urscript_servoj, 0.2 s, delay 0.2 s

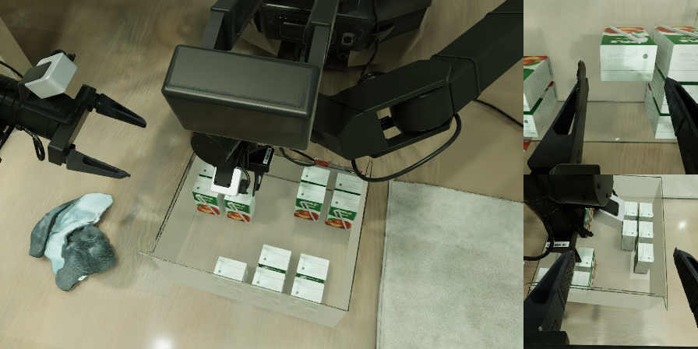R joints -10 69 -52 14 75 -107, 288 -205 321, -3 91 -41, 100 3 1, 80. L joints -63 134 -86 -33 62 -12, 202 -75 131, 17 0 -99, -4 -100 0, 58. Camera 556 42 768, -50 -11 -86, -21 98 0
servoj([-0.1798, 1.2058, -0.9081, 0.2527, 1.3054, -1.8612]) # right
rq_move(54) # right
servoj([-1.1007, 2.3308, -1.5009, -0.5721, 1.0735, -0.2042]) # left
rq_move(108) # left

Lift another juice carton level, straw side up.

rq_move(52) # right
servoj([-1.0993, 2.3526, -1.5228, -0.5695, 1.0765, -0.2139]) # left
